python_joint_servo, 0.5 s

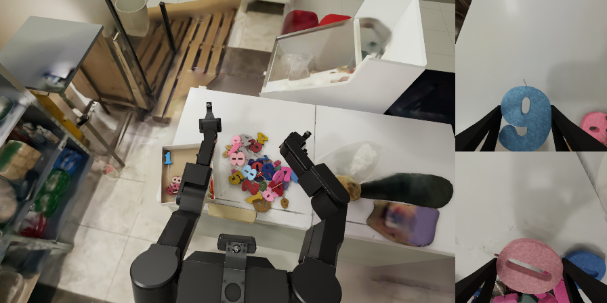R joints -64 21 67 -59 -71 -75 72, 582 -252 57, 12 -12 -99, -67 -74 1, 71. L joints 54 5 -6 46 -2 17 -67, 692 152 93, 54 10 -83, 15 -99 -1, 56. Camera 6 22 1140, 46 3 -89, 8 -100 1
right.servo_j([-1.109, 0.372, 1.168, -1.029, -1.236, -1.300, 1.253])
right.gripper.move(0.071)
left.servo_j([0.936, 0.088, -0.100, 0.805, -0.040, 0.293, -1.173])
left.gripper.move(0.056)

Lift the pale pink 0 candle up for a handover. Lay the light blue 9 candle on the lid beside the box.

right.servo_j([-1.107, 0.375, 1.168, -1.037, -1.244, -1.307, 1.244])
right.gripper.move(0.066)
left.servo_j([1.051, 0.129, -0.105, 0.358, 0.067, 0.325, -0.891])
left.gripper.move(0.049)
